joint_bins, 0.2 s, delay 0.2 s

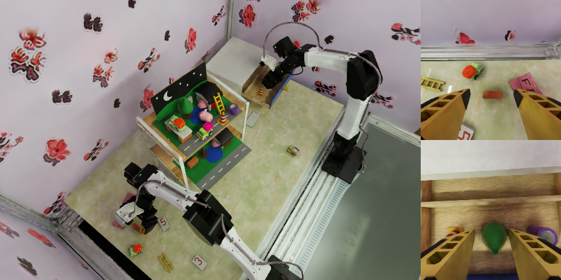R joints -17 103 77 -37 -9 -16, 421 -407 110, 47 2 -88, 2 -100 -1, 52. L joints -2 139 119 -68 -44 -89, 473 415 66, 1 70 -71, 100 -2 0, 72. Camera 119 448 1024, 31 -42 -86, -81 -59 0

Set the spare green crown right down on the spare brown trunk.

127 129 129 127 127 129 145 128 128 128 128 128 128 195
